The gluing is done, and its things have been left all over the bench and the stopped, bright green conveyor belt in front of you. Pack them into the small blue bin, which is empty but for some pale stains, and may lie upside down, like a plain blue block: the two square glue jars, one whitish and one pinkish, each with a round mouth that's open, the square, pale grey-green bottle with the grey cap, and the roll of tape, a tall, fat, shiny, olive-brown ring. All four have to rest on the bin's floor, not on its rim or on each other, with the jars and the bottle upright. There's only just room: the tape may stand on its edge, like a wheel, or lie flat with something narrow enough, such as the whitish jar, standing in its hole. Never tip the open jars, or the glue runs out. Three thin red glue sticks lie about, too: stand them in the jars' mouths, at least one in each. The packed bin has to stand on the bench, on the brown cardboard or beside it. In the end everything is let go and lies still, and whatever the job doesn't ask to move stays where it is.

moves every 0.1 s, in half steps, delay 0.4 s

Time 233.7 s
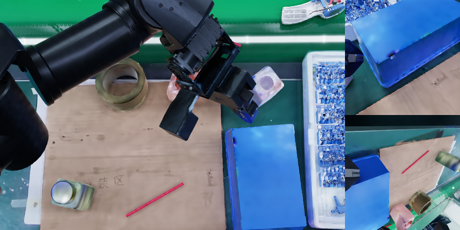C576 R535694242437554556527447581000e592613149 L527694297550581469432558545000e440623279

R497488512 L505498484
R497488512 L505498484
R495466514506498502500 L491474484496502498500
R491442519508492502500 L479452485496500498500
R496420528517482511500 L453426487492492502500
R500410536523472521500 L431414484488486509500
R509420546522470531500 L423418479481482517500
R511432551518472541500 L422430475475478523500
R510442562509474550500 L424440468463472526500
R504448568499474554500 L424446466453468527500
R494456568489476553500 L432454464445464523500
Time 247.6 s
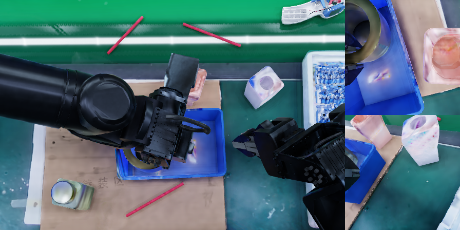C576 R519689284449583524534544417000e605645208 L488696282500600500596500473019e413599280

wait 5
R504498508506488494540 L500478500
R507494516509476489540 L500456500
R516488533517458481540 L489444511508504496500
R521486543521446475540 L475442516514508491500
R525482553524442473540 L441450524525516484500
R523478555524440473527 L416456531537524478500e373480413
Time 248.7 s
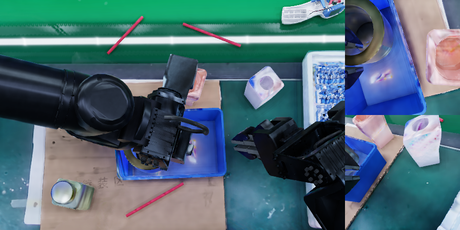C576 R519689284450584522540545420018e606644211 L487694281500600499596500473028e411598279

R523478557524440473512 L391460528539526478500e356488376
R524476559527440474500 L391458528539526476500
R521476557527440474500e491458591 L396458530537524478500
R519476557526440472500e487456591 L401462528535520480500
R521476557524438473500 L411466525531518480500
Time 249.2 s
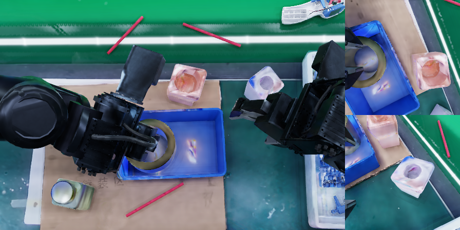C576 R524686292460591513582541460078e609638228 L474681287514597520590496457028e392592266

R519474557524438473500 L417468521529516482500
R515476555525444475500 L433474518523512487500
R511476549521448479500 L451482513517508489500
R508494538515460483500e481468545 L477490509510504493500
R506508530513472487500e486476531 L490500501
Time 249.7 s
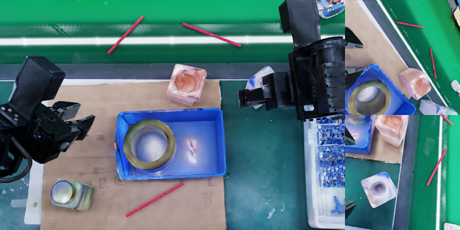C576 R530682303476596514596521520079e606630248 L449672294540581543576497435028e368592227

R503526516508482492500
R498538508502492496500
R498526500
R498510496
hold
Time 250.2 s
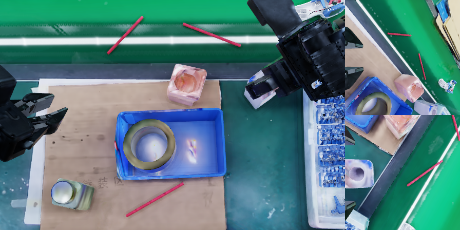C576 R533682312485597521583501555079e600624260 L441669296547573549572499431028e367595210

hold
R496514500
R494528498
R494534496
R496534496e504498498
R498520498e506492500
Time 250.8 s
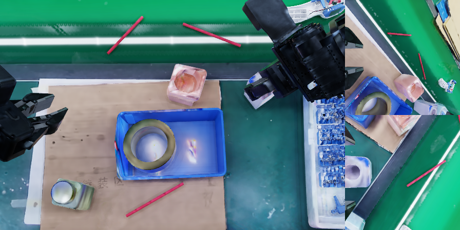C576 R533686313486597522582499557079e599625260 L441669296548573549572499431028e367595210

R504504502
R500496504
hold
hold
hold
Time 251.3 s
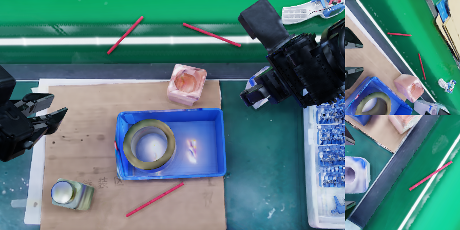C576 R532693312485597521582500557079e598626260 L441669296548573549572499431028e367595210

R500500502502500502460
R500500500502500502460
R502500498500500500470
R500500498500500500489
R500502500500500500491
R500500500500500500491
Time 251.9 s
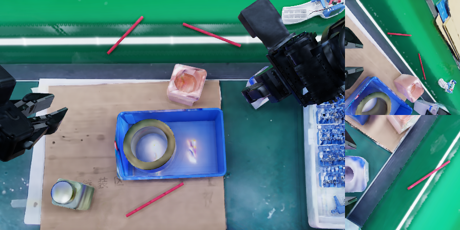C576 R532693313485596522582500557060e599626260 L441669296548573549572499431028e367595210

R498500500500500500491
R496474498
R496448496
R475422491502494500490
R455410483502490500490
R426408470504486500490
R412410463504486500490e473446550
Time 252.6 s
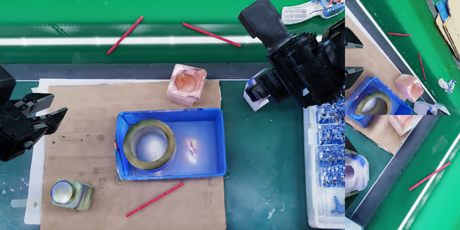C576 R532690311485597521582501557049e598625260 L441669296548573549572499431028e367595210

R397426452502484500490e461446552
R395438452504482498490
R387466445504482500490
R380486439504482502490e419476545
R386510437500482500490e418478539
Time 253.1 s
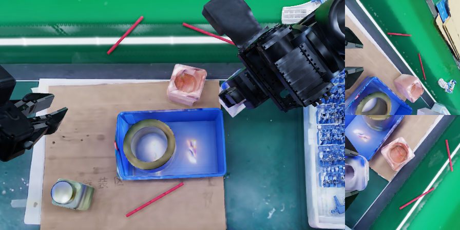C576 R516669303483597519577501563049e594617269 L441669296548573549572499431028e367595210

R399522450502484498490
R424526462502488500490
R446524469500492500490e455486515
R475514483e479478511
hold
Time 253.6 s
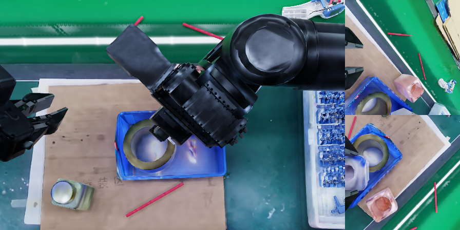C576 R488665289480596518568500574049e577611279 L441669296548573549572499431028e367595210

R502498506
R500500504
R500498504
hold
hold
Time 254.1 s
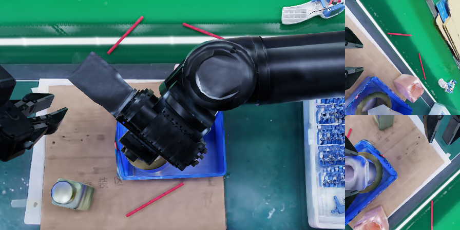C576 R478669284480596517564500577049e568610282 L441669296548573549572499431028e367595210

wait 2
R500504502502500504490
R500506502504500506490
R502508498504502506490
R500508498504502508490e518492499
R500516498502500506490e514490501
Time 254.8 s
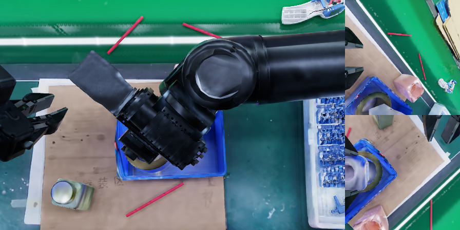C576 R478669285479596518564500577049e568610282 L441669296548573549572499431028e367595210

R504520502504498502490
R502528500
R502534494
R504546494
R506564492
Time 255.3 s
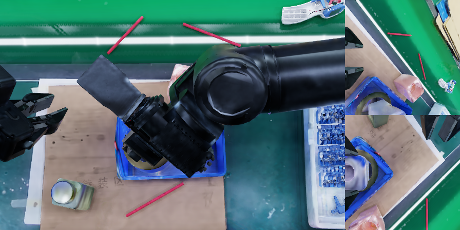C576 R478671285474594522565500576049e571610281 L441669296548573549572499431028e367595210

R500500500500500500490
R500500500
R502510496
hold
hold
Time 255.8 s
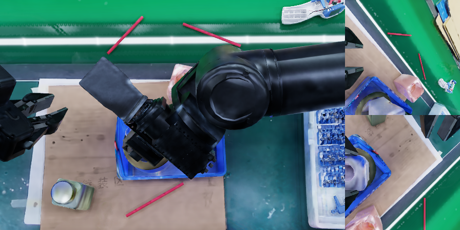C576 R478672286473593524565499576049e572611281 L441669296548573549572499431028e367595210

R500492494496500498490
R502484494492498494490
R502482498492498492490
R502486500489500491490
R502492500494498494490
R500496504e496482504
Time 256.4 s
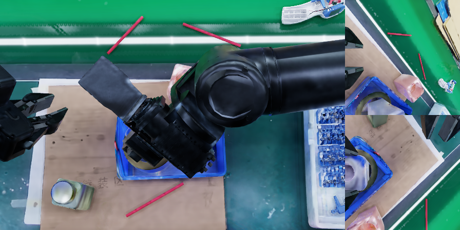C576 R478672285474594521565501576049e571610281 L441669296548573549572499431028e367595210

Re498486504
hold
hold
hold
hold
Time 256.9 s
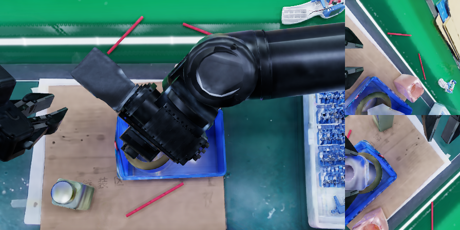C576 R478669284478596515564503577049e568606283 L441669296548573549572499431028e367595210

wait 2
R500512502
R500526504502500500490
R502536502
R502538498
R500544498
R500550498
R502548494
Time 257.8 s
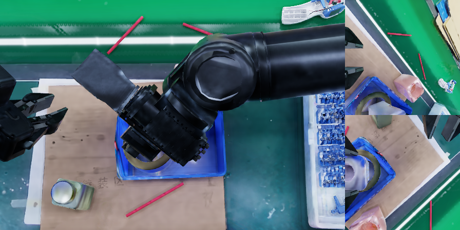C576 R478672285478596516563501577049e568607283 L441669296548573549572499431028e367595210

R502542494
R500536494
R498532496
R500528496
R500524496
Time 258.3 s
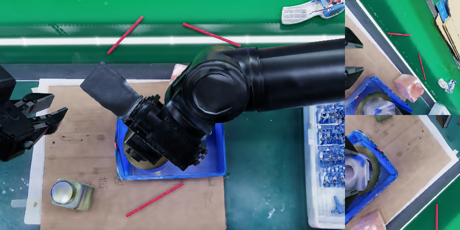C576 R478682285478596516563501577049e568612281 L441669296548573549572499431028e367595210

R500516498500500500515
R500506500500500500515
R500502500498500500511
hold
hold
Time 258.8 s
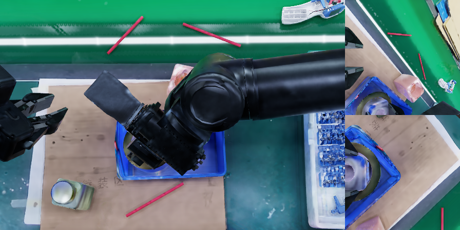C576 R478689284478596516563501577050e567615280 L441669296548573549572499431028e367595210

hold
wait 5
R504480498 L501498484500514500540
R508460498 L504498466500528502540
R532454504 L503496442498546504535
R558460507 L506492424498562502516
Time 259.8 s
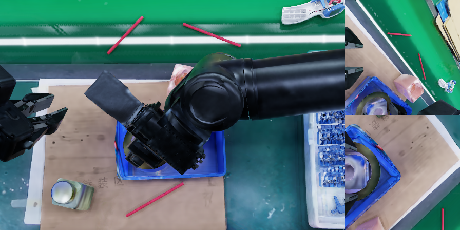C576 R478689284478596516563502577062e567615280 L441669296548573549572499431028e367595209

R595468506 L503490418500566502507
R619470505 L505494414500568504500
R630470504e619484451 L505496418498562504500
R631470506e617484439 L504496424498558502500
R628472502 L503508442500546502500e497484510
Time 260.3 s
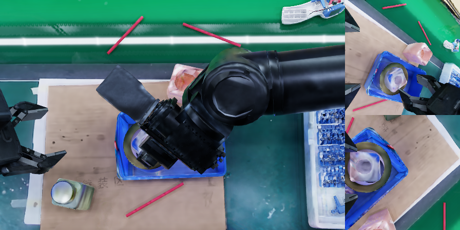C576 R486681283478596515563503578062e576611279 L442667282562574525538500408074e367596202

R630472502 L504520458500534502500e495486520
R622472505 L504534470498522502500
R615474507 L505544486498510500500
R586480505 L506530492
R564484506 L502510494
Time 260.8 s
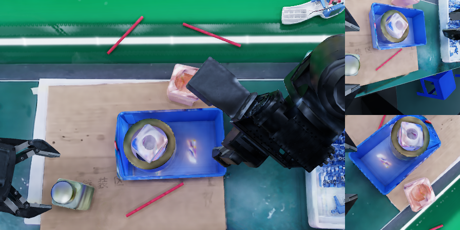C576 R518674283478596514562503578062e603606266 L444667264564576492487501401075e367593200

R532490502
R512494503
hold
hold
hold
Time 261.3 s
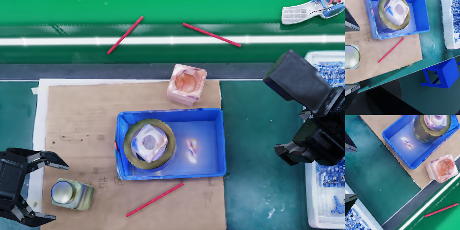C576 R539669283478596515563503578062e618599251 L444673261563576487480500402075e367593204

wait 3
L500520502
L498538504
L500546500
L500546498
L502546496
L502546496
L502542498
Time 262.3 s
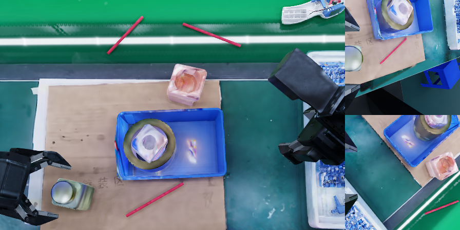C576 R540669283478596515563502577062e619599250 L444678261563576487480500402075e367594207

L502538498
L502522498
L500506498
hold
hold
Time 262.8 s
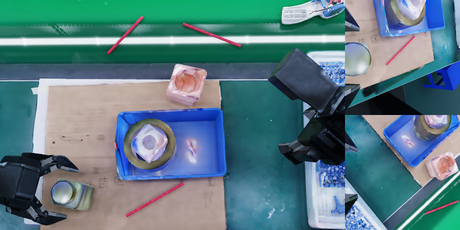C576 R540669283478596515563502577062e619599250 L444689261563576487480500402075e367596214

L500500500502500502460
L500500500502500502460
L502498502500500500470
L500500502500500500488
L500500500500500500487
